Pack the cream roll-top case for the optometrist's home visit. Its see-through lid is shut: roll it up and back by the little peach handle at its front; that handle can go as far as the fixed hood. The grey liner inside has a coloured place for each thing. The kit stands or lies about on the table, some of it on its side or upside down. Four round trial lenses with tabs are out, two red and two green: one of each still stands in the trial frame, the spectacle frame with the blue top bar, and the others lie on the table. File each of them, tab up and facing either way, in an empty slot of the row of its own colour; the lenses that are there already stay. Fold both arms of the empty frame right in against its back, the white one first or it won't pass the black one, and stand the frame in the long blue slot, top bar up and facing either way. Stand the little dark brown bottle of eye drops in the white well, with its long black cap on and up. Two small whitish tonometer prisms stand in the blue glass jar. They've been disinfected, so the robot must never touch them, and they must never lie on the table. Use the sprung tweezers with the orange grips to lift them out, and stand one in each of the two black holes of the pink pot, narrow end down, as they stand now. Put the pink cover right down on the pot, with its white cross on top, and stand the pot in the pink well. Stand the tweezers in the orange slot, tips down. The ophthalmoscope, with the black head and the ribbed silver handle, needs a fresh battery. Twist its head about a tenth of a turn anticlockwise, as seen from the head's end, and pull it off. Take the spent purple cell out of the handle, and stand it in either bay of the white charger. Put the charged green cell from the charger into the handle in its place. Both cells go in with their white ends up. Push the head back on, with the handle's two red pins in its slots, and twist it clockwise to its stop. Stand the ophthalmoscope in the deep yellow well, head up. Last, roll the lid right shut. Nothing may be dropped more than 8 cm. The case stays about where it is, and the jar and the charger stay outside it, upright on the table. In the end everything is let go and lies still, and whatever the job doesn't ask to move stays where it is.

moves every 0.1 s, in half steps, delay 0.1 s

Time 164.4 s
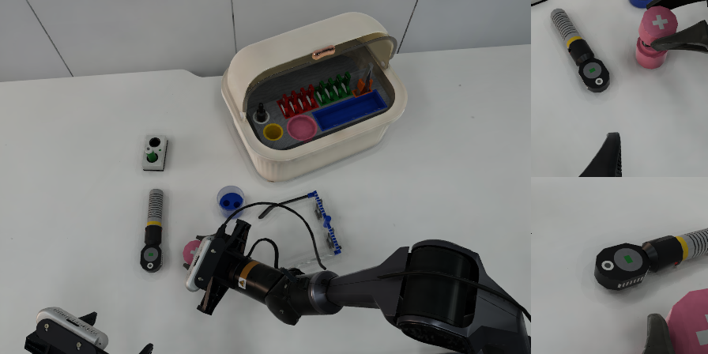C564 R465704310426553541537482591047 L447676270530571563590500456089

R506512499
R506512499
R508514499
R506512499
R504508499
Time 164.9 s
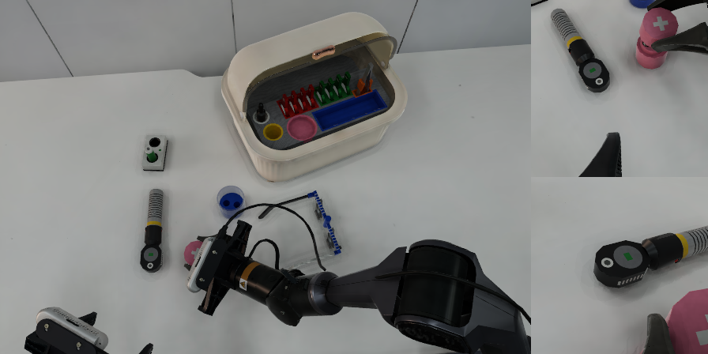C564 R466705310426553541537482591047 L447675270530571563590500456089

hold
hold
hold
R500512502
R501524504
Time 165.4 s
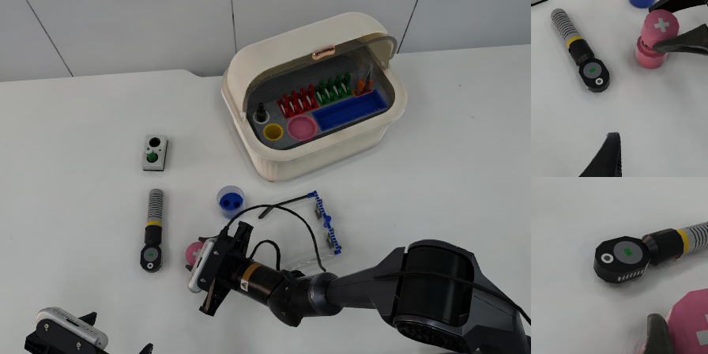C564 R466706310426553541538482591047 L447675270530571563590500456089

R501522504
R501516504
R499512506
R499508508
R499506510
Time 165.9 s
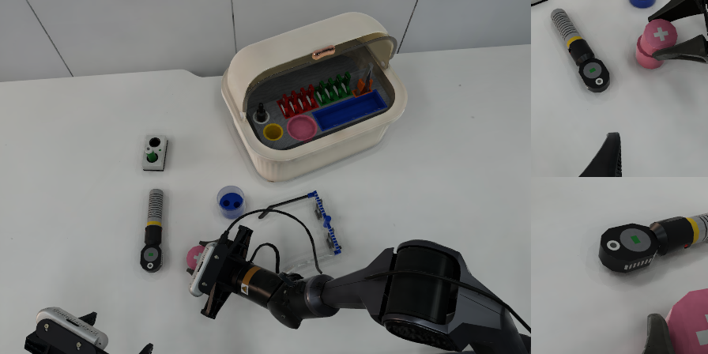C564 R466710309426553541537482591047 L447675270530571563590500456089

R498502514
R495498518
R495498518492502501500
R495498518482502499500
R496500516474502498500
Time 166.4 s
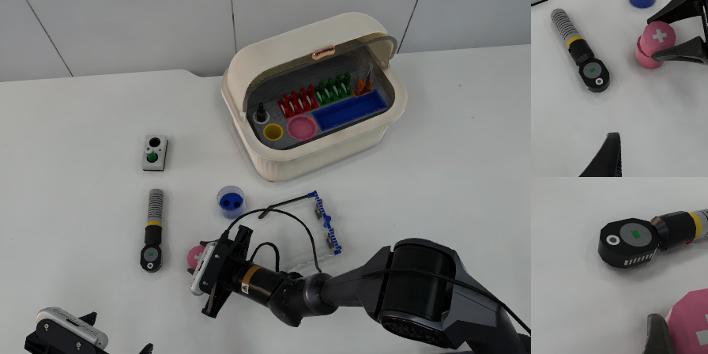C564 R466712310426554539536483592047 L447675270530571563590500456089

R498502512470502496500
R499506508473500494500
R499510506475500492500
R501508506483500494500
R503506505491500495500
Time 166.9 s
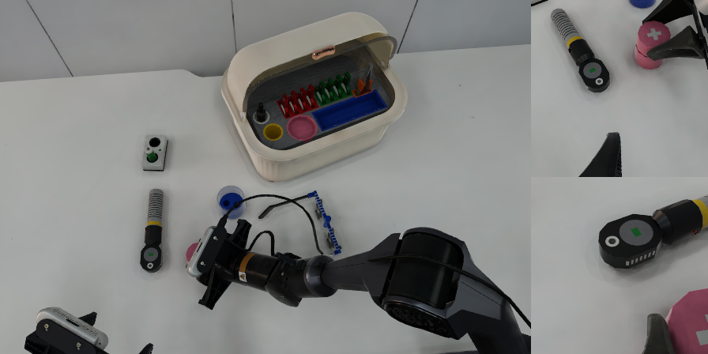C564 R465713311427561530537499593047 L447675270530571563590500456089

R503504505495500495500
R503504505
R503504505
R505504505
R505504505
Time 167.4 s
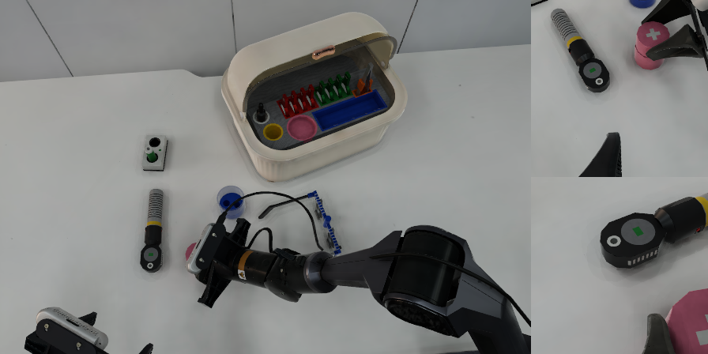C564 R465713311427562528537501593047 L447675270530571563590500456089

R503504505
R504502503
R504502503
R504502503
R504502503
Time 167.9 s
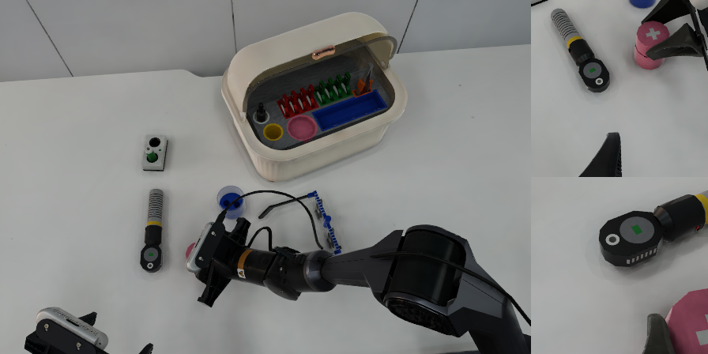C564 R465713311428563528537501593047 L447675270530571563590500456089

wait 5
R500502498500500500515
R500502498500500500515
R500500500500500500509
R496498497
R494496497
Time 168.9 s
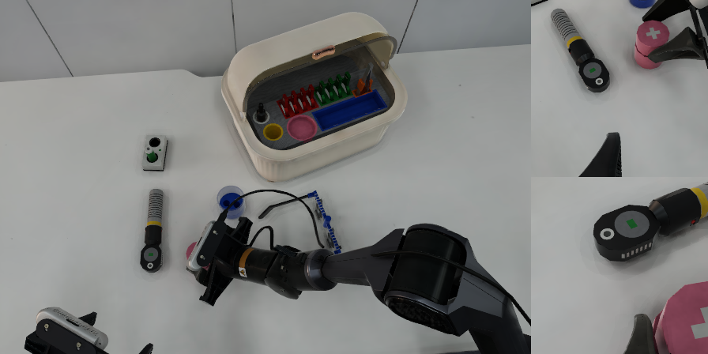C564 R466714312429564528537501593061 L447675270530571563590500456089

R494496497
R494506497497498493500
R492514497494496485500
R492514499494496485500
R492512501493496481500
R494512501493494479500
R494512501495494481500
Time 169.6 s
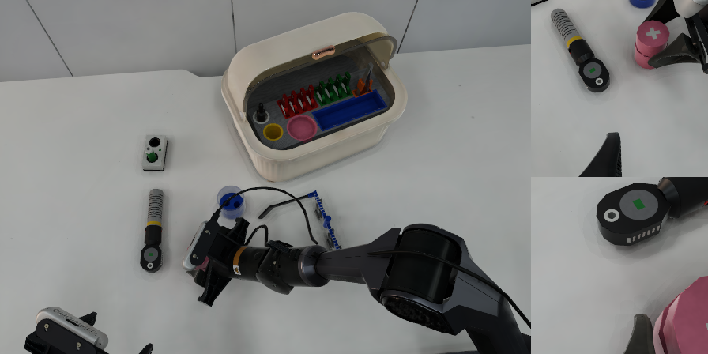C564 R466717311435572523535502594061 L447675270530571563590500456089

R498512502493496479500
R501514506491496475500
R501508506495498481500
R501502506500500488500
R499498506
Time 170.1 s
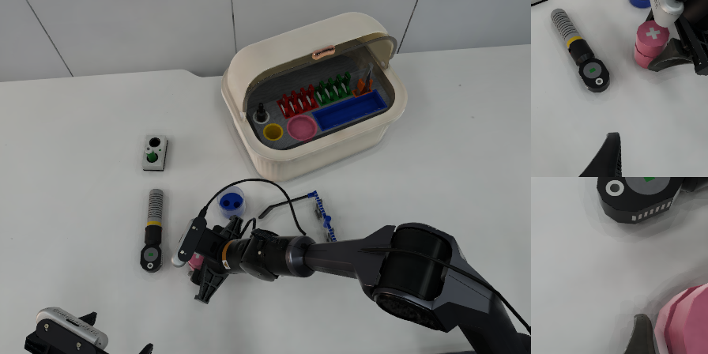C564 R466720311446582517533502594061 L447675270530571563590500456089

R495496503500500500495
R493494503500500500495
R493494503502498502492
R496494501502500502492
R496496501500500502492
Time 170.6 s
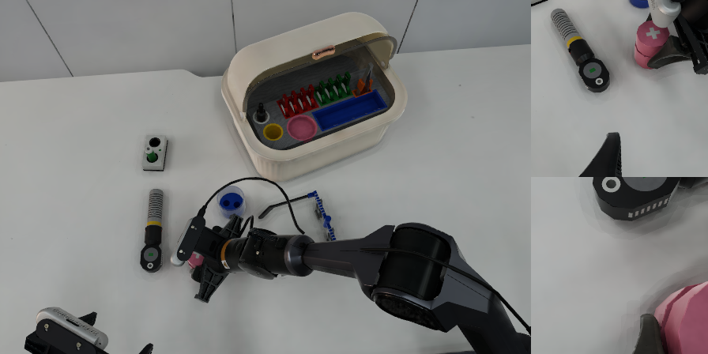C564 R466720311447583517533501595053 L447675270530571563590500456089

R498498502500500502492
R498498502500500500495
R498498502500500500495
R498498502500500500506
hold
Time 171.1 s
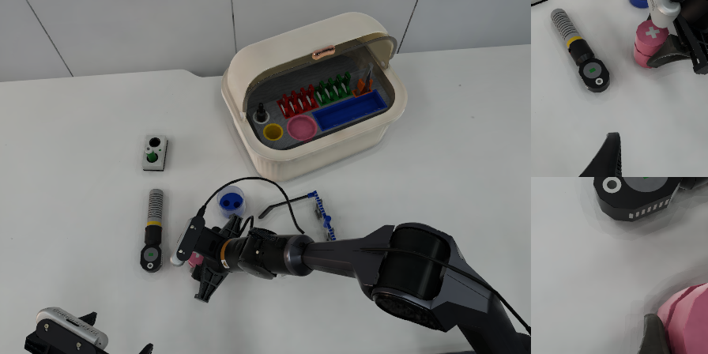C564 R466720311447583517532501595051 L447675270530571563590500456089

hold
hold
R500472498 L523492521507506495496
R501448496 L548484543514510490500
R517446496500502498500 L581476570523516483492
R526448500498504500500 L599476587529520480492
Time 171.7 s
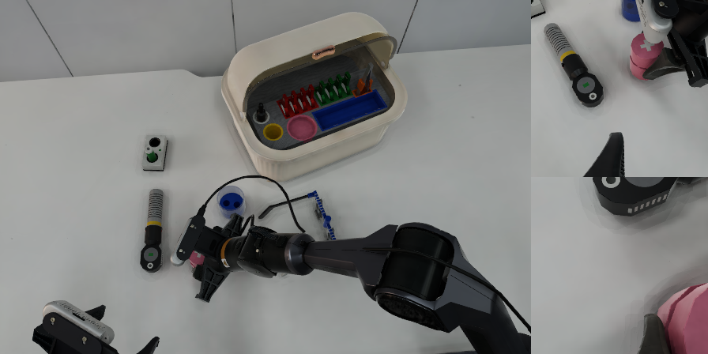C564 R467718311449585516532501595051 L451674274535568565589499454085

R561464497497506495500 L604474592536520475492
R595482487494506487500 L602472591540518471492
R628484484490508482500 L585470585542514472492
R644478482491512480500 L570468577544508472492
R643454486493514489500 L546472559540504477492
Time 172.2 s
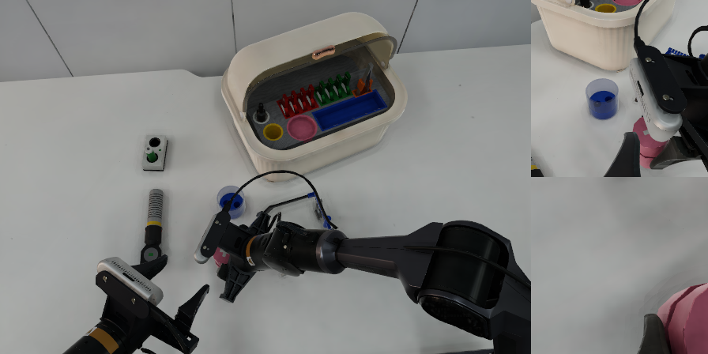C564 R483712309456589515537502593051 L471669293552544574583497444070

R637434487499514496500 L526478546534500485492
R615406498505516507500 L510488526521498491495
R596386508510518516500 L503496510511498495500
R567368524515518524500
R550358533518518529500 L498508498
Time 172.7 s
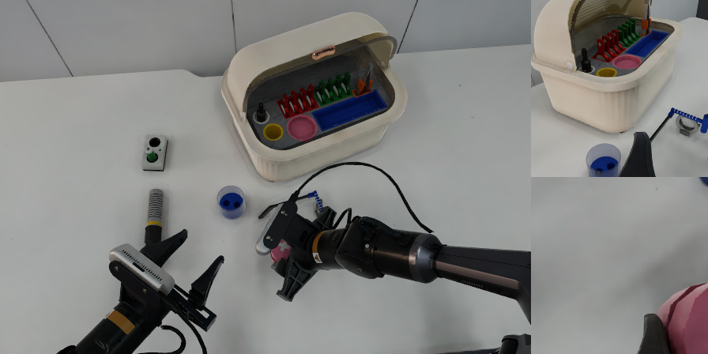C564 R508694308456588521547503588051 L476664300555525580582500443061

R534356545520518529500 L501510496
R527358552520518529500 L501510496
R520366574519522525500 L501506496
R517368591517526523500 L502504498
R516408617510532514500 L502502498
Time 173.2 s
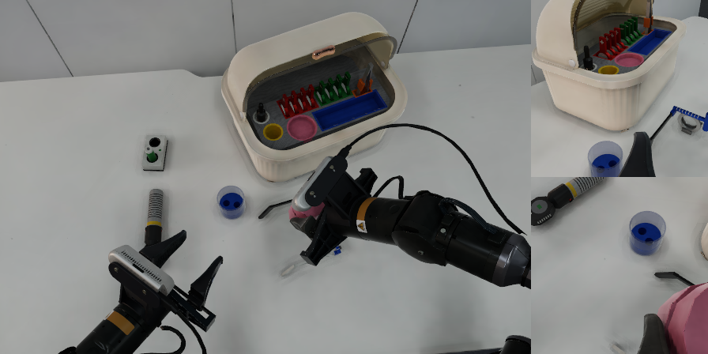C564 R514667320446575538558501581051 L475665300555525580583500444061

R519448634503534505500
R515506639493534495500
R513548637488530488500
R508574630486526486500
R505584624486522486500
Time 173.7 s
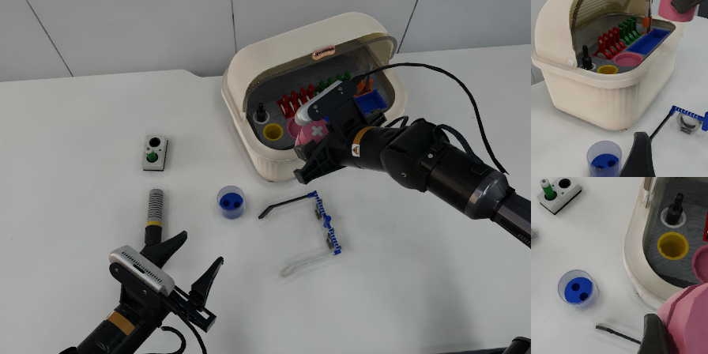C564 R516664347456576548575503566051 L475665300555525580582500443061

R498582615490518488500
R492578610491514491500
R492562588497510495500
R494550568500508498500
R496540542
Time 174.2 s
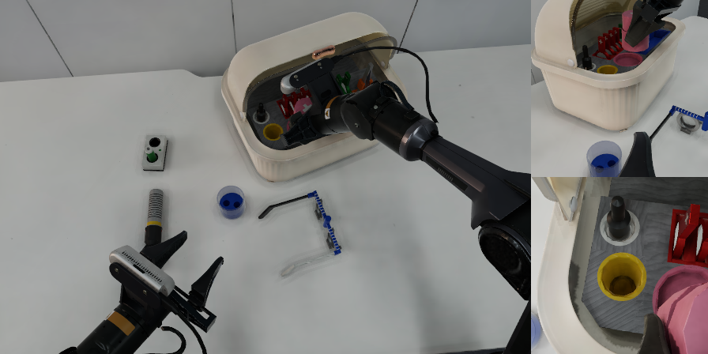C564 R516683368468584544583502556051 L475665300555525580582500443061

R494534527
R495516520506502503500
R496500514506500503500
R499492510506500501500
R499488510508500501500
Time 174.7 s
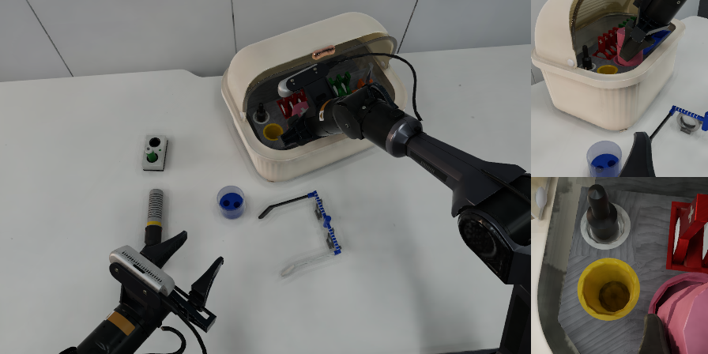C564 R515691371469585543583502555051 L475665300555525580582500443061

R499486510508500503500
R497488510506500503500
R499490506
R499492504
R499492504
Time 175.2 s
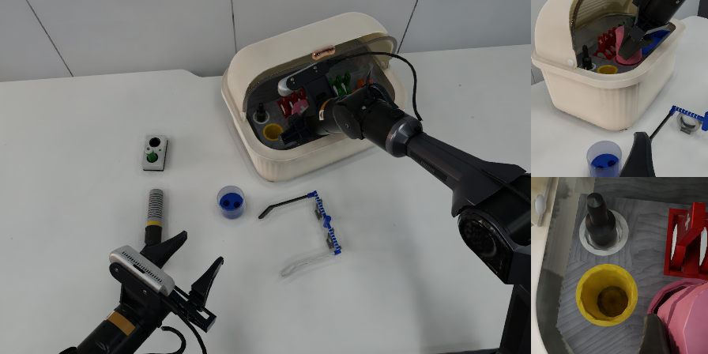C564 R515690372469584544583502555051 L475665300555525580582500443061

R500494502
R502494502
R500494502
R500496500
R500496500
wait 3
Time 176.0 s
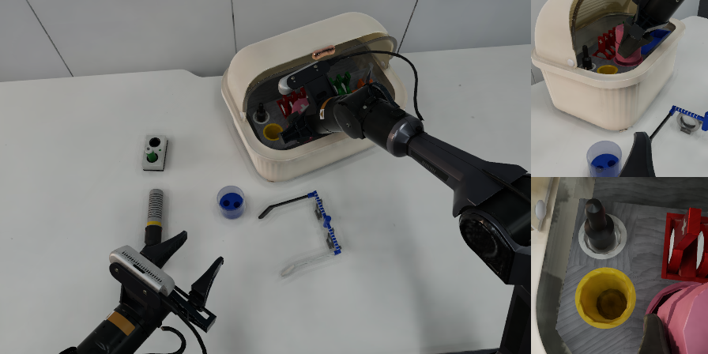C564 R515689372469584545584502555051 L475665300555525580582500443061

hold
R500504500
R500508500
R500512502
R500516500498500498500
R500516498
R500516498
R500516498
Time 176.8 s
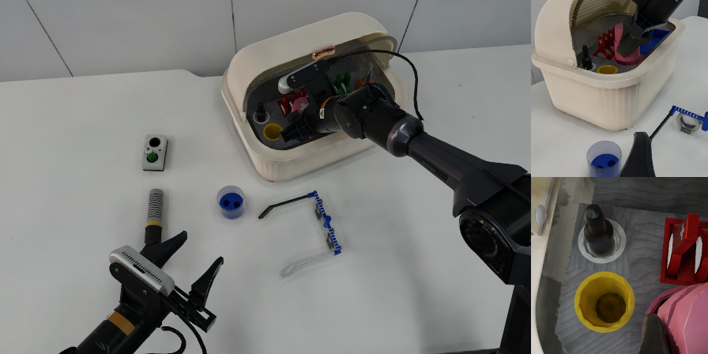C564 R515689373468583546583501555051 L475665300555525580582500443061

R501516496
R501516496
R500514498
R500512498
R500508498
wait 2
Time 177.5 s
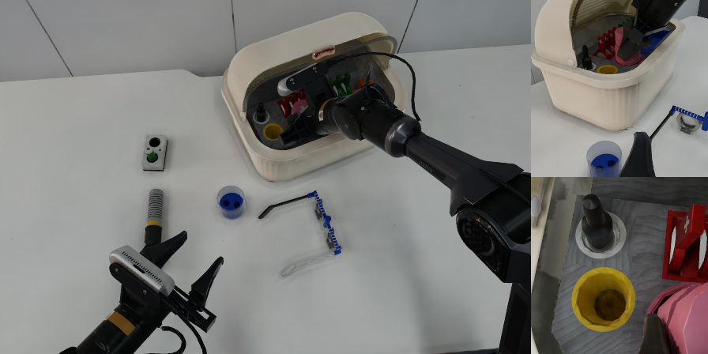C564 R515691373469584545583501555051 L475665300555525580582500443061

R500508498500500502500
R500516498502500502500
R500514498
R500514498
R502512498
R502512498
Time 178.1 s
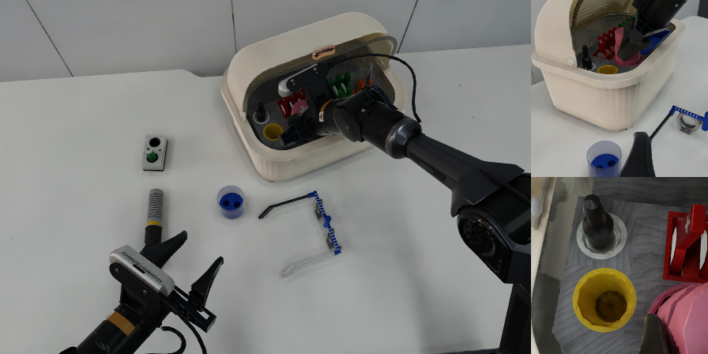C564 R515691373468583546583501555051 L475665300555525580582500443061

R500512498
R502512498
R502512498
R502512498
R503512496
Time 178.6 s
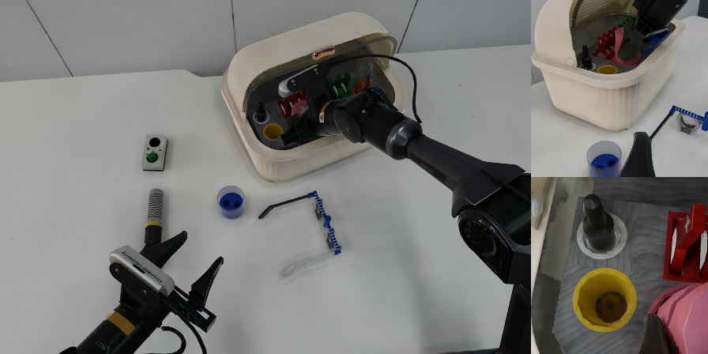C564 R515691373468583546583501555051 L475665300555525580582500443061

R503512496
R503512496
R503510496
R503510496
R503510496
R503510496
R503510496
R503510496
R503510496
R501506494
R499504494500500500500
R499500494
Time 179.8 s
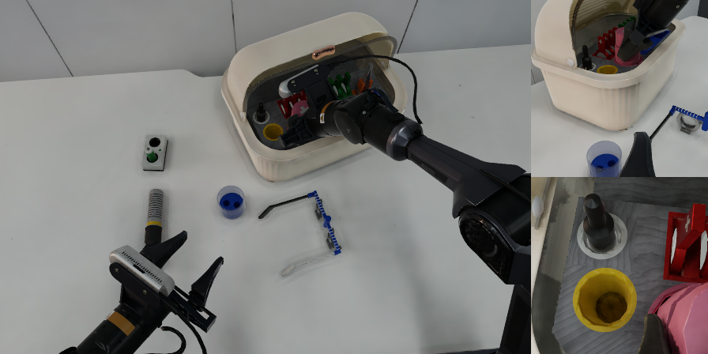C564 R515691373468582547583502555051 L475665300555525580582500443061

R497496493
R499498496
R498500498
R500504498
R500506498
R498508498
R498510498
R498510498
R498510498
R498510498
R498510498
R498510498
R496510497
R496510497
R496510497
R499506496498502498500
R499502496
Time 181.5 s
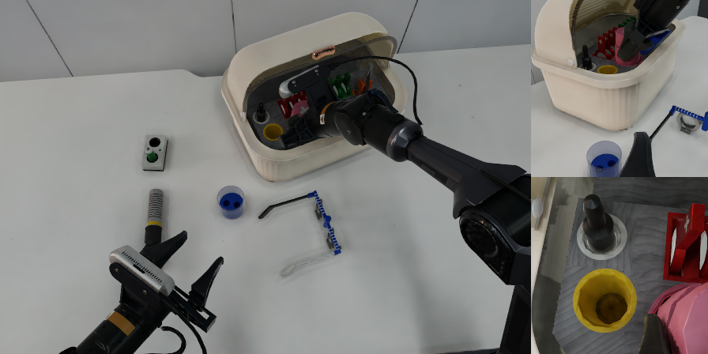C564 R515691373467582547584502555051 L475665300555525580582500443061

R501502496498508500500
R503500494498510500500
R503502496498514500500
R503502496498516500500
R501500496500518500500
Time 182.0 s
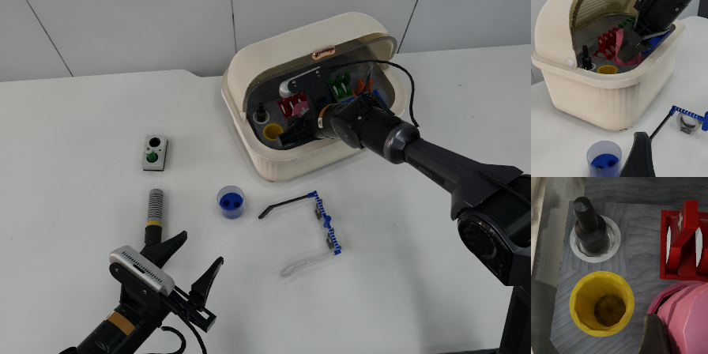C564 R515692373470582549587502549051 L475665300555525580582500443061

R501498496500520498500
R501496496498520498500
R503496496498520498500
R500496498498516498500
R500500498498514498500
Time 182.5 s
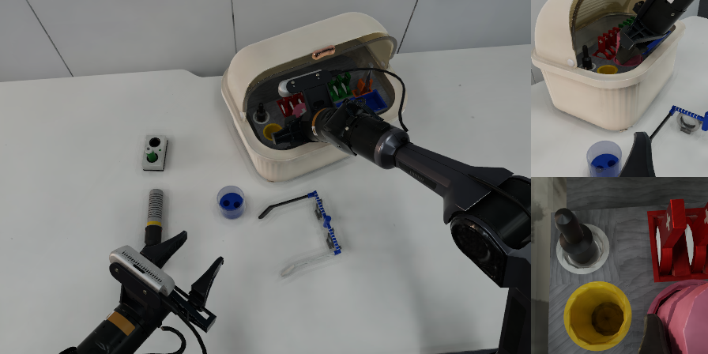C564 R515693373477582553593502537051 L475665300555525580582500443061

R500500498498510498500
R500498498498506498500
hold
hold
hold
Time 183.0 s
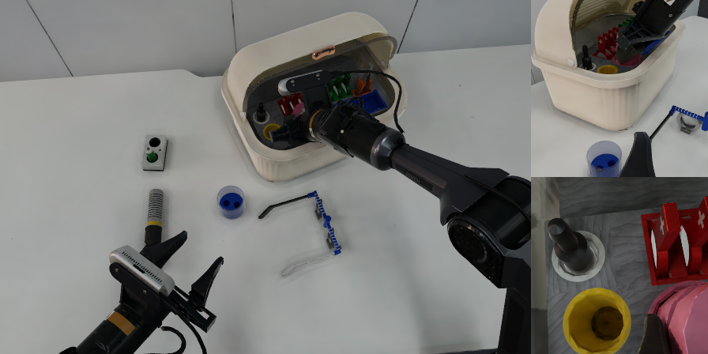C564 R515693373479582554594503533051 L475665300555525580582500443061

R500500498498502498514
R500500498498500498514
R501500496500500498508
hold
hold
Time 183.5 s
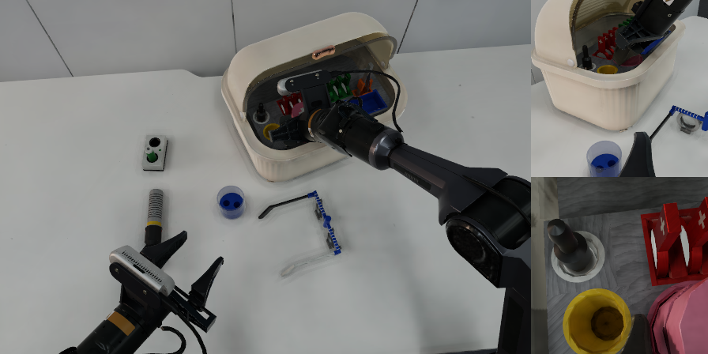C564 R515693373480582554595502533063 L475665300555525580582500443061

hold
R509476481
R515452464
R528442447498498498500
R535442440499498496500
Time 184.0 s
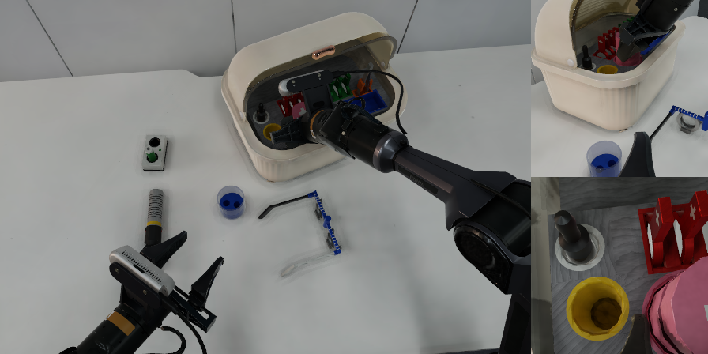C564 R517689370481582554595501533063 L475665300555525580582500443061

R540468445499496496500
R541490455499496496500
R565514443501492490500
R589524428504486486500
R608532420512476488495
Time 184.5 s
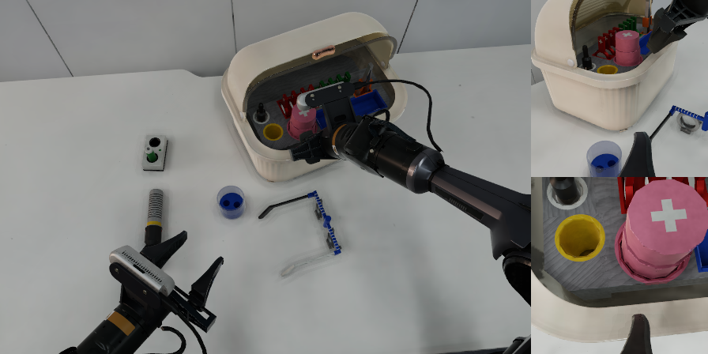C564 R527684357483584552593496536063 L475665300555525580582500443061

R620536424518470490495
R583548453523450497492
R542558478525432506492
R478554481520418515492
R434546470513412522492
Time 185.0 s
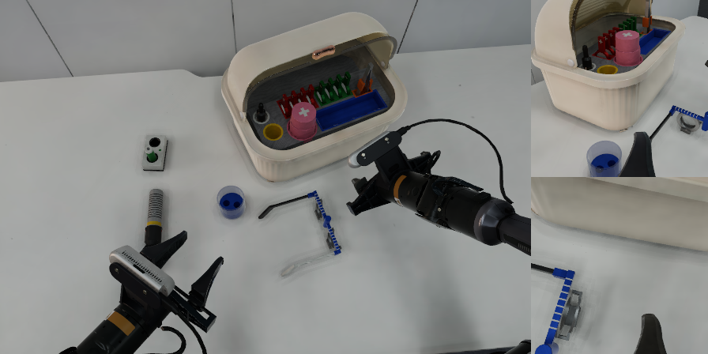C564 R546694346471578555578487561052 L475665300555525580582500443061

R426540435498420526492
R437534404488428525492
R464526400483448520492
R481520408484462516492
R492512440488480510494
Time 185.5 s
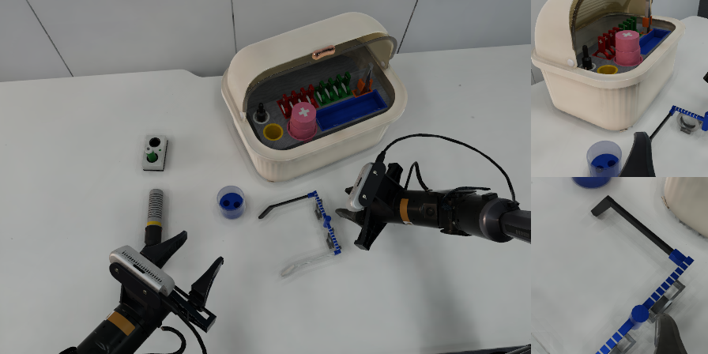C564 R534701333438572531540495591037 L475665300555525580582500443061

R497506467491492507500
R498502486495498505500
R499502492
R501502492
R499502492495500503500
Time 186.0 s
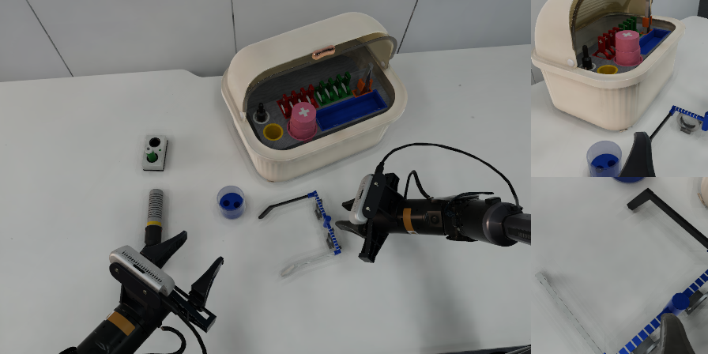C564 R534702328434571525535499594033 L475665300555525580582500443061

R499502494
R499502496
R501502496
hold
hold
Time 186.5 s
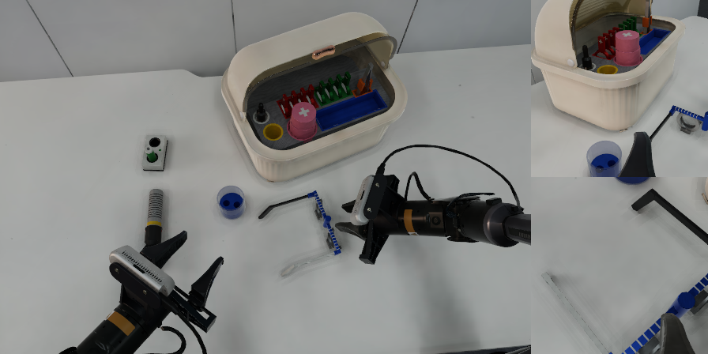C564 R533702327433571524534501594033 L475665300555525580582500443061

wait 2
R487512504
R479522509
R476522513502502500500
R475516517
R477512521506502501500
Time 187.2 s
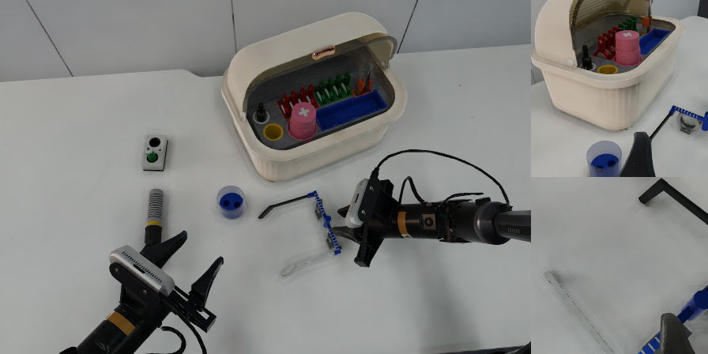C564 R531706326433571522535504594033 L475665300555525580582500443061

R479510521506502499500
R483508520506502499500
R483506518506502499500
R485508518
R485508518
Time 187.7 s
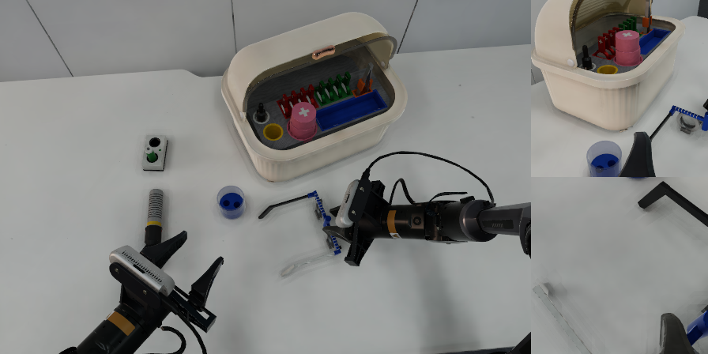C564 R528709328433571523536503593033 L475665300555525580582500443061

R485506518
R490502515
R492498513
R496496512
R496496512
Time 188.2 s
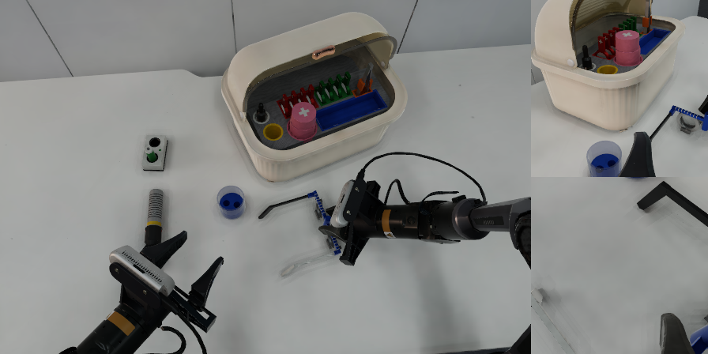C564 R527711329433571523536503593033 L475665300555525580582500443061

R496496512
R496496512
R497496510
R499498506
hold
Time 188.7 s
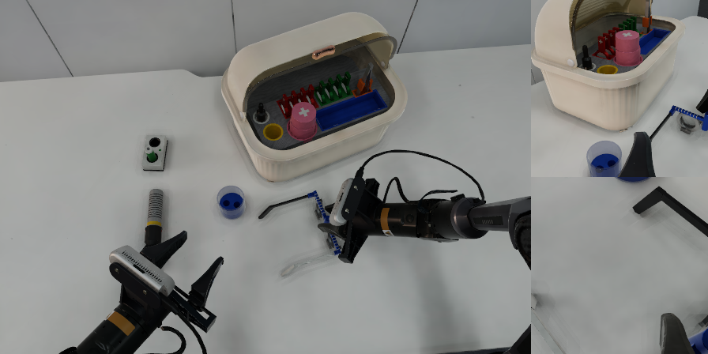C564 R526710330434571525536501593033 L475665300555525580582500443061

hold
R500500500500500500494
R500500500500500500494
R500498500500500500488
R500498500500500500488
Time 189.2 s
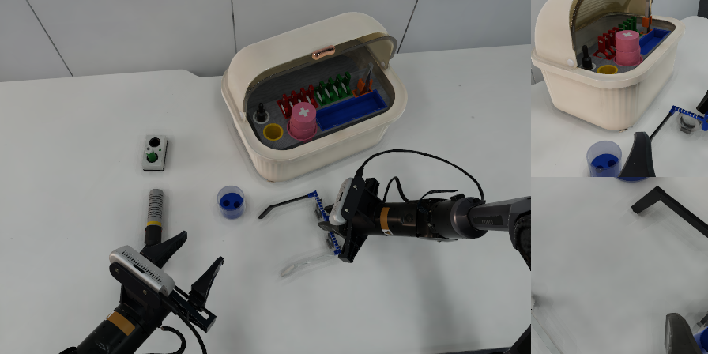C564 R526711330434571525536501593025 L475665300555525580582500443061

R500500500500500500488
R498498500500500500490
R498498500500500500493
R500500500500500500495
R500500500500500500495
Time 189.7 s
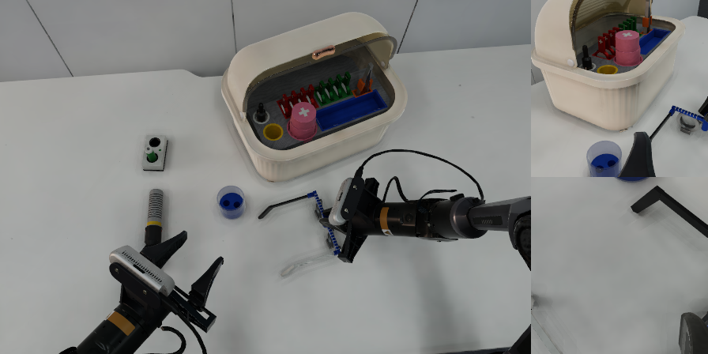C564 R526711330434571525536501593012 L475665300555525580582500443061

R500500500500500500495
R500500500500500500504
hold
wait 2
R500478500 L533510499497516508495
R500456498 L567520497496530514495
